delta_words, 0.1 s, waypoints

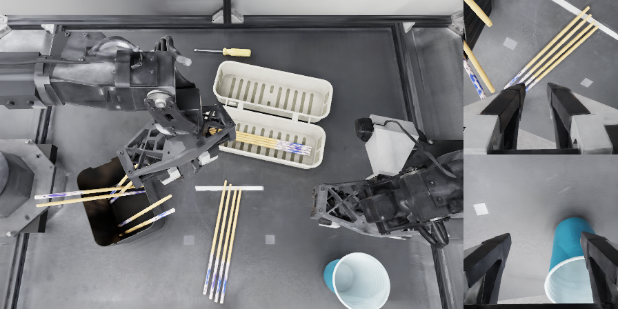R 191 528 52, -1 100 0, 99 1 -17, 55. L -69 485 118, 0 98 -19, 87 9 49, 17. Camera 691, 0 96 28, 100 0 0

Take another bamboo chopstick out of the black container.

R right 0 tipaway 0 open 1 L left 67 up 12 away 66 tipnear 25 ccw 24 open 1
